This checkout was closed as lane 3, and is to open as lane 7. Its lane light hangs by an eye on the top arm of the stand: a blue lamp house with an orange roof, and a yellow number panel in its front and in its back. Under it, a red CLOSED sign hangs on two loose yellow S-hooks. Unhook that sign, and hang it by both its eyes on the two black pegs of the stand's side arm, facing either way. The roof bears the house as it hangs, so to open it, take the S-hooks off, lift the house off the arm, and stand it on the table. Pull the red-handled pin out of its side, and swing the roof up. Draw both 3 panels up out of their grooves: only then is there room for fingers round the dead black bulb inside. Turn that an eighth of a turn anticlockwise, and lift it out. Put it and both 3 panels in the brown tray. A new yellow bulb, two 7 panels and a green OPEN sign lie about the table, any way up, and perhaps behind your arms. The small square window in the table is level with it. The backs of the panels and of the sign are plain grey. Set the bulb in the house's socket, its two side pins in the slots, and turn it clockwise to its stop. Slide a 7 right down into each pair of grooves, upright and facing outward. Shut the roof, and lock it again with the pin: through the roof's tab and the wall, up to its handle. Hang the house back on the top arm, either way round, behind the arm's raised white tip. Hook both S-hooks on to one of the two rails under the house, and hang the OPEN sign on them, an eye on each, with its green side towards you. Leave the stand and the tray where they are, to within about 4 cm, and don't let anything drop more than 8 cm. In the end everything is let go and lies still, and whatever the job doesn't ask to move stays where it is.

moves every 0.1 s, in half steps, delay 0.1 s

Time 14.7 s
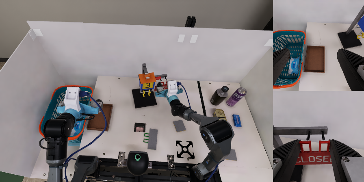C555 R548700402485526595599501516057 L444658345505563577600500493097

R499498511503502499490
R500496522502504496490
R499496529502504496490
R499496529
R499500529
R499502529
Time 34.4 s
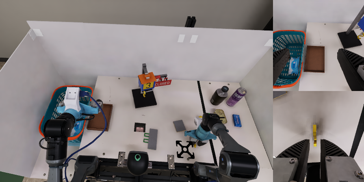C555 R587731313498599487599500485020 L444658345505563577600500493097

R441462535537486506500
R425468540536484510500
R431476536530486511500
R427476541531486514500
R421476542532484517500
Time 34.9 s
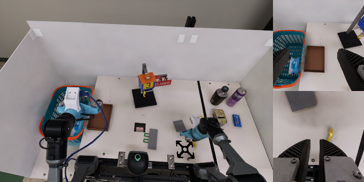C555 R577724317495600507600505495018 L444658345505563577600500493097

R425476540529486518500
R423474543530486520500
R418472545529486522500
R420472544529486522500
R420472553529488522500
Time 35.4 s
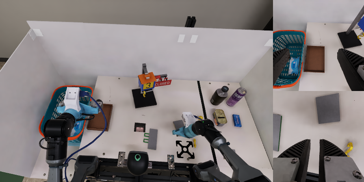C555 R563721324484596522599515507018 L444658345505563577600500493097

R423472561529488522500
R419474568529488522500
R441478552524490515500
R440474554526490516500
R434470560527490517500
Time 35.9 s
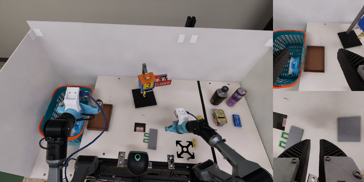C555 R551719333471590533596525516018 L444658345505563577600500493097

R422466570531490519500
R440468554526494516500
R439466556526494516500
R434464560528494515500
R425460569534494518500
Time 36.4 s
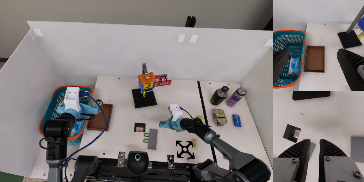C555 R540717342462582543592530525018 L444658345505563577600500493097

R444464554528498515500
R446462555529500513500
R439460560533502515500
R433456567535502514500
R431452575540506514500
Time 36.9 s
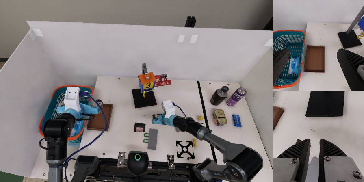C555 R529714351455571554589532532018 L444658345505563577600500493097

R436450575544508512500
R448454565538508509500
R458458559537512506500
R466462552537514503500
R470464548535514503500
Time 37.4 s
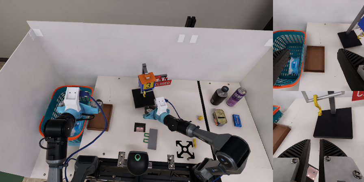C555 R518711363454556570589530535018 L444658345505563577600500493097

R480466537526512502500
R487468534527514501500
R489470530529514497500
R490472528529516497500
R493472526524514497500
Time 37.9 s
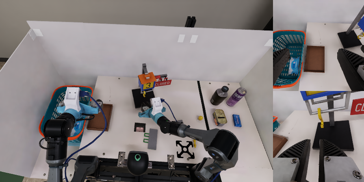C555 R514709369461545581592523532018 L444658345505563577600500493097

R496472525529518493500
R500472525536524487500
R506472519539528482500
R514472512538532479500
R514472507528522485500
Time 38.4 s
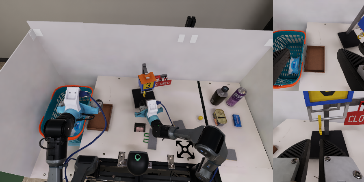C555 R514709372475532592597509523018 L444658345505563577600500493097

R509474505519514494500
R504476502512506499500
R501478503509504500500
R501480503506504501500
R499480502506502501500
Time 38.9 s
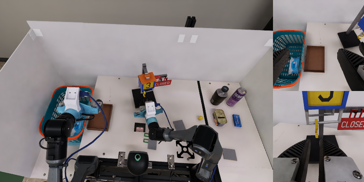C555 R515707373483526595599502517018 L444658345505563577600500493097

R499484502
R500490500
R500492500
R500494500
hold
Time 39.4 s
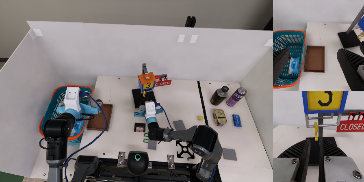C555 R516706373484524596599502516018 L444658345505563577600500493097

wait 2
R500500518503492499500
R500502530503484499500
R500506534501480498500
R500516530496484498500
R497520523496490498500
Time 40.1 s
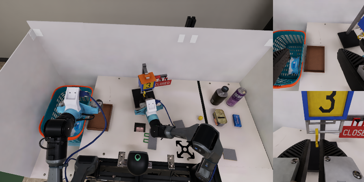C555 R515704378477520595597502523018 L444658345505563577600500493097

R497520519496494498500
R497520519496496498500
R497518514
R497518514
R499518515
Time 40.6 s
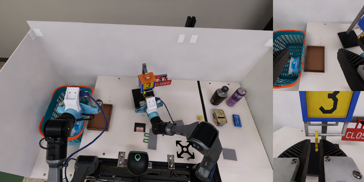C555 R514705381474520594596501527018 L444658345505563577600500493097

R498520517
R501520512
R501518507
R501516503494500499482
R501516503496500500482
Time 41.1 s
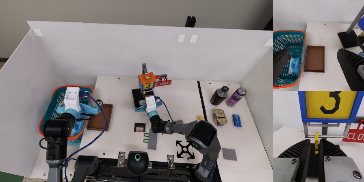C555 R514705383473520594596501527012 L444658345505563577600500493097

R503516504496500500494
R503516504496500500495
R503516504496500500495
R502514501
R503514499
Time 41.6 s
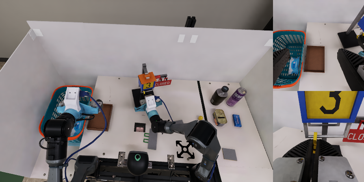C555 R514705383473520594596501527006 L444658345505563577600500493097

R501512498
R501512498
R501512498
R499512497
R499510497
R499510497
R499510497
R499510497
R499508497
R499508497
R499508497
R501508498
R501506498
R501506498
R501504498
R501504498
R501504498
R501504498
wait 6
R502496496
R504488493
R504480488
R505474487
R502476492
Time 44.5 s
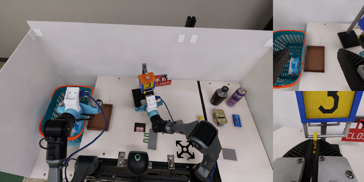C555 R515705383474522594596501527006 L444658345505563577600500493097

R500476496
R499480497
R497480496
R496480498
R498478499
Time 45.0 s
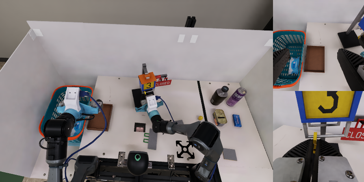C555 R515705382474523594596501527006 L444658345505563577600500493097

R498480499
R499482502
R499484502
R499484502
R501486503
R501486503
R500486504
R500488504
R501488503
R501488503
R501490503
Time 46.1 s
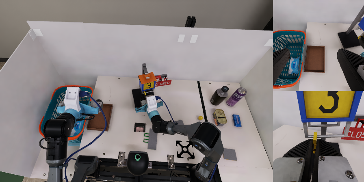C555 R515705381473524593596501527006 L444658345505563577600500493097

R501490503
R501492503
R501492503
R501492503
R501492503
R499494502
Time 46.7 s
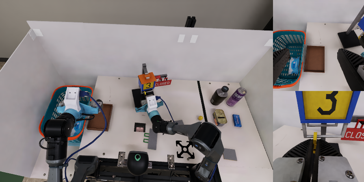C555 R515704381474523594596501527006 L444658345505563577600500493097

R499496502
R499496502
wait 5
R501498494
R504496488
R504496484
R508496481
R508496480
R508496480
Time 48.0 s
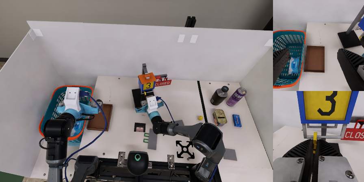C555 R515703380473523594596502527006 L444658345505563577600500493097

R507498486
R505500491
R505502496
R505502496
R505502496
R505502496
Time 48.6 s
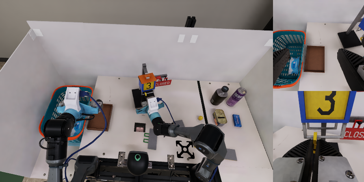C555 R516703378473522594596502527006 L444658345505563577600500493097

R502502496
hold
hold
hold
R499500506
